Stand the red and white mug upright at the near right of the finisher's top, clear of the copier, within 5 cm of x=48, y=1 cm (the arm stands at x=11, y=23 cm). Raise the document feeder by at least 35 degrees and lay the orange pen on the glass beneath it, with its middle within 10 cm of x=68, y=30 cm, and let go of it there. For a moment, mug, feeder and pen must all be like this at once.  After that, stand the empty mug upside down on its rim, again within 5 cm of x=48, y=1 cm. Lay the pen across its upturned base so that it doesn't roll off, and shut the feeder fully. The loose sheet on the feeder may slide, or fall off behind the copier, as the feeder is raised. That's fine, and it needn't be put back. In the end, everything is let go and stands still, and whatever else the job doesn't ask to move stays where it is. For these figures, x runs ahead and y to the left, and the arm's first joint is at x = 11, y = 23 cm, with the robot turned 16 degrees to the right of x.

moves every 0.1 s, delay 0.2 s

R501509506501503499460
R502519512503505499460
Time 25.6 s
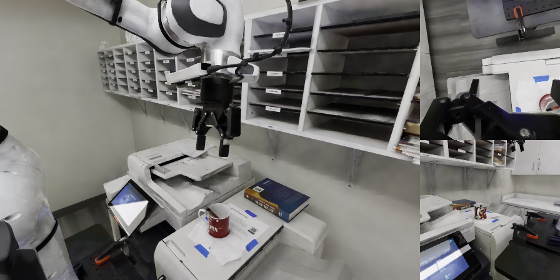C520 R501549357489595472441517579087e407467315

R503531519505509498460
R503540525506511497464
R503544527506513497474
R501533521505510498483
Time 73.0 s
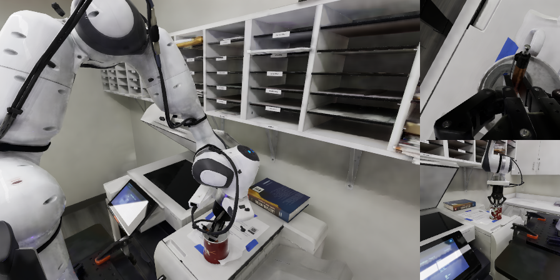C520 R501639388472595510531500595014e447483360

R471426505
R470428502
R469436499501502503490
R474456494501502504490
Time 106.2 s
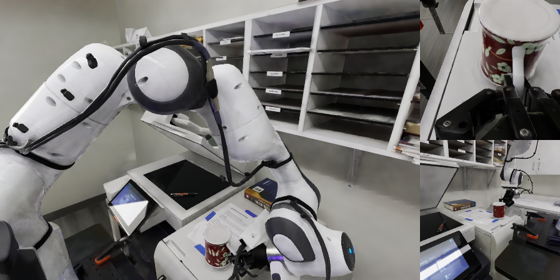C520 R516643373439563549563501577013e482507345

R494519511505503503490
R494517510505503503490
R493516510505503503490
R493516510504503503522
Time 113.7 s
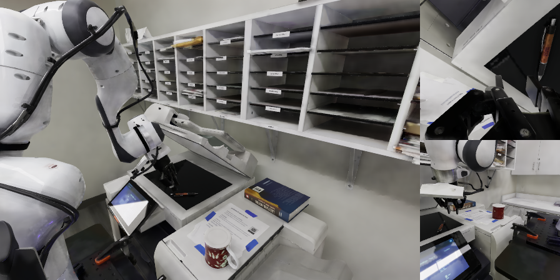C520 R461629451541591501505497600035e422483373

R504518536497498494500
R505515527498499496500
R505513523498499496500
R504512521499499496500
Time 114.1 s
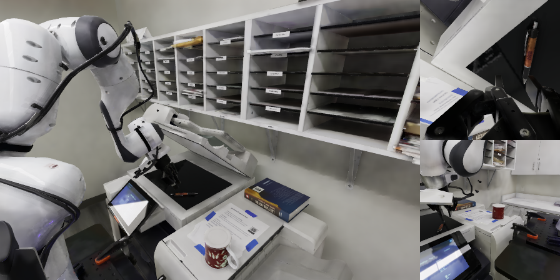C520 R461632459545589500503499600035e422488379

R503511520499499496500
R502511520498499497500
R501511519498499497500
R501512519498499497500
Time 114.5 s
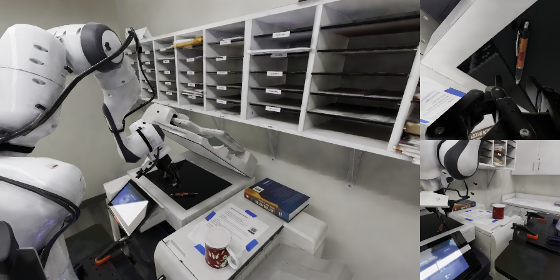C520 R462633462547588500502499600035e422491382

R501512518498499497500
R501511515498499497500
R500509512
R500508510
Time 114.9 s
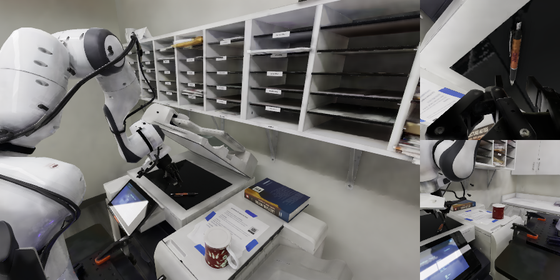C520 R462634465548588499502500600035e421493384

R500507509
R501507508
R501507508
R500507507
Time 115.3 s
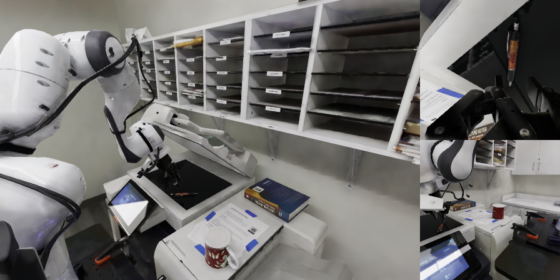C520 R462635466549587499502500600035e421493385

R500506505
R500503503
hold
hold
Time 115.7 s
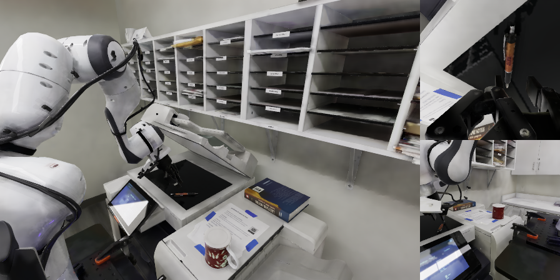C520 R462636467550587499501501600035e421495387

R500498499
R500498499
R500498498
R500498498
R500498498
R500498498
R500498498
R500498498
R503504498500498501500
R506509497500497501500
R512520497500495501500
R516530497501493501500
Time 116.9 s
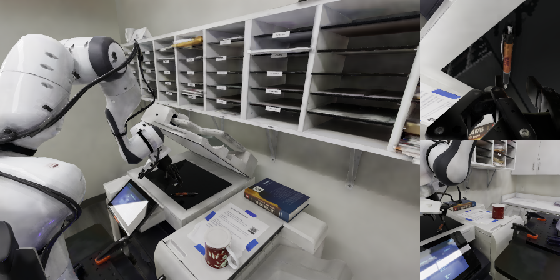C520 R463637468550586499501501600035e421496387

R516533499501494502500
R515533500501496502500
R510527503502498502500
R508521507502498501500
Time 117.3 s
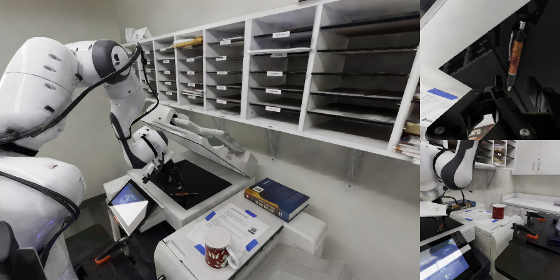C520 R467642466551586500496502600035e422498389

R506516509503498501500
R505514509503499501500
R504512509
R504511508
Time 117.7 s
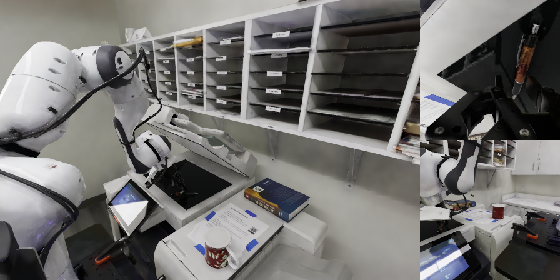C520 R469646465550586500495503600035e424501391

R503510508
R503510508
R503509508
R503509508
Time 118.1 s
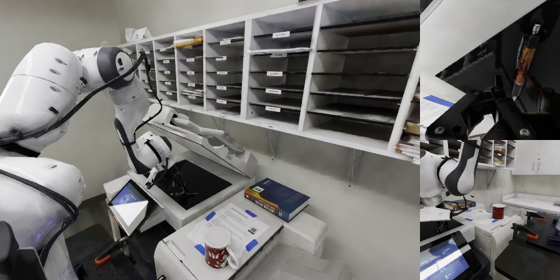C520 R469647465550586500495503600035e424502391

R503508506502499500465
R502506504501499500465
R500503502501500500467
R499501500500500500477
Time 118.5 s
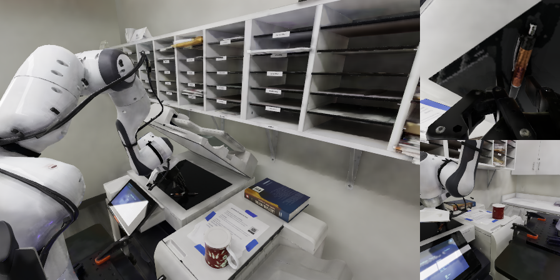C520 R470649467550587502494501600023e424503392

R499501498499500500486
R499501498499500500489
R499501498499500500489
R499501498499500500489
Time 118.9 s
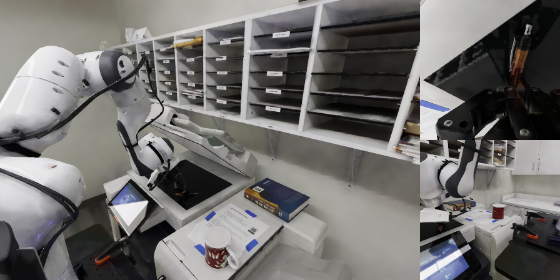C520 R470649468550587503494500600011e424504392

R499501498
R499501498
R499501498
R499501498
R498497498
R497493498
R494483498
R492473497
R491468497
R491466496
R492471494
R494477492
R495482492
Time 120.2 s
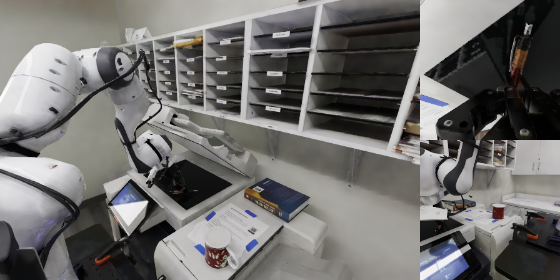C520 R469644469550586504494499600010e423502391

R496485492
R496486493
R496486494
R497487495
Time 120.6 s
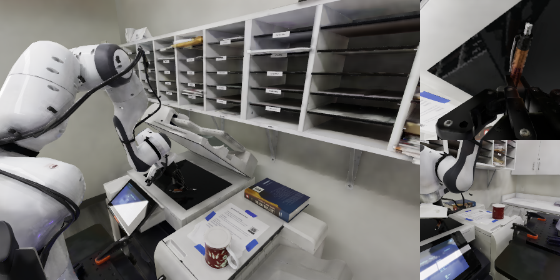C520 R468643468550586503494500600010e423500390

R498490496
R499494497
R500499498
R501502500
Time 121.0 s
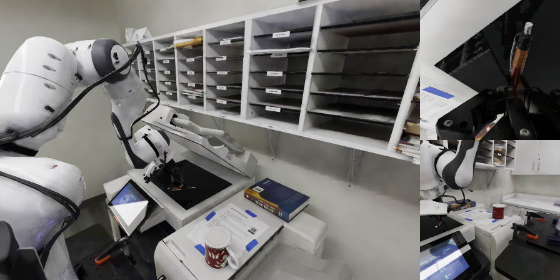C520 R467640467550587502494501600010e423498388

R501503501
R501503502
R501503502
R501503503
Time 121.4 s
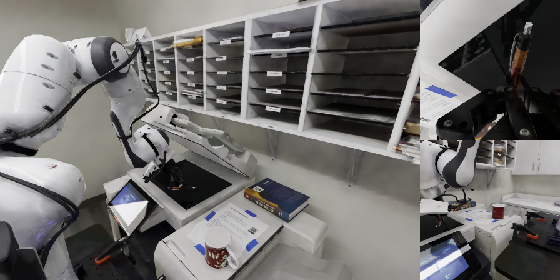C520 R467639466550587502495501600010e423497387

R501503503
R501503503
R500503503
R500502503
R501502503
R501501504
R501501503
R501500503
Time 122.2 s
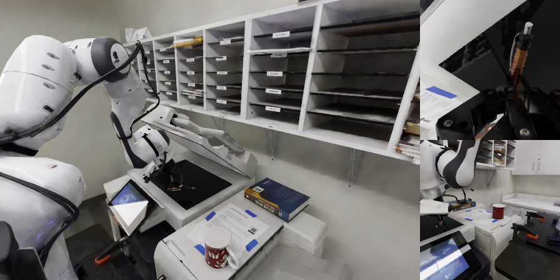C520 R467640466550587502495501600010e423497388

hold
hold
hold
hold
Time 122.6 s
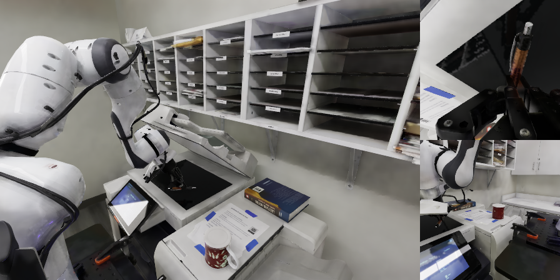C520 R467640467550587502494501600010e423497388

hold
R499495490500502500490
R498489481500503500490
R495478462500507500490
R493466444501510500490
R492456430501513500490
R492461442501510499490
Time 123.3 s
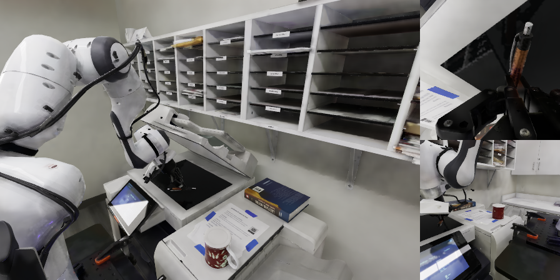C520 R467639464549587501497501600010e423495386

R491459438500511499490
R495464439500511499490
R499468437500512499490
R502473442501512499490
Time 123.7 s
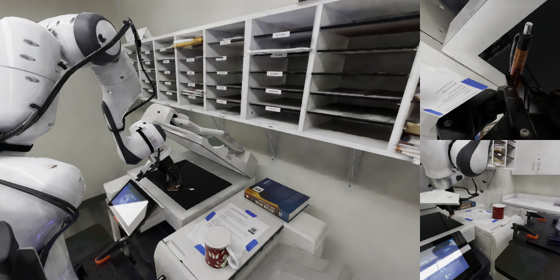C520 R467630450549587496506501600010e423486376

R509479444501512499490
R514483445501512499490
R518487447501512499490
R522489448501513499490
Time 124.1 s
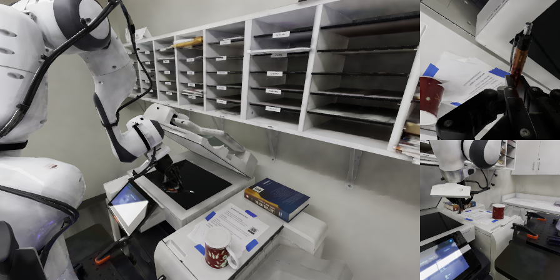C520 R470624435548587491517501599010e423479367

R525490450501512499490
R526491451501512499490
R517492464501509499490
R517493465502508498490
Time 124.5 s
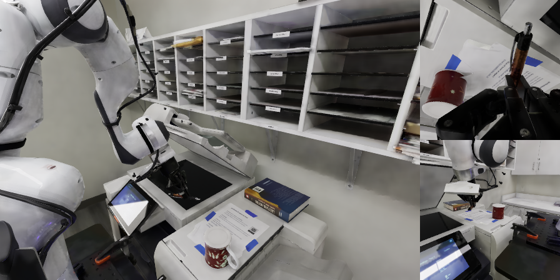C520 R477623424547587485527502596010e425476362

R519493463502509498490
R523494458502510498490
R517494467502508499490
R517493467503508499490
